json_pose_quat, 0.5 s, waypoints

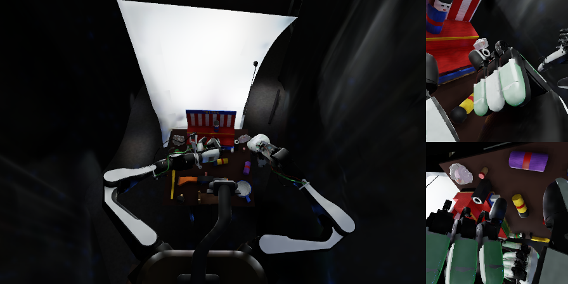R 414 -245 158, -28 39 -88, -92 -36 13, 52, tips 45 109 70, 47 33 76, 21 76 6, 35 74 -11, 48 72 -25. L 530 -16 151, 83 -9 -55, -11 -99 0, 44, tips 31 -104 74, 31 -35 77, 20 -73 13, 36 -71 1, 49 -73 -16. Camera -101 -20 1123, 54 0 -84, 0 -100 1
{"right": {"position": [0.414, -0.245, 0.158], "rotation": [0.081, -0.792, 0.558, 0.232], "gripper": 0.052, "thumb": [0.045, 0.109, 0.070], "index": [0.047, 0.033, 0.076], "middle": [0.021, 0.076, 0.006], "ring": [0.035, 0.074, -0.011], "little": [0.048, 0.072, -0.025]}, "left": {"position": [0.530, -0.016, 0.151], "rotation": [0.028, 0.880, -0.048, 0.471], "gripper": 0.044, "thumb": [0.031, -0.104, 0.074], "index": [0.031, -0.035, 0.077], "middle": [0.020, -0.073, 0.013], "ring": [0.036, -0.071, 0.001], "little": [0.049, -0.073, -0.016]}}

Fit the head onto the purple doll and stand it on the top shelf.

{"right": {"position": [0.427, -0.228, 0.106], "rotation": [0.091, -0.912, 0.374, 0.145], "gripper": 0.050}, "left": {"position": [0.377, 0.070, 0.103], "rotation": [0.004, 0.918, -0.102, 0.383], "gripper": 0.052, "thumb": [0.031, -0.106, 0.074], "index": [0.031, -0.034, 0.077]}}
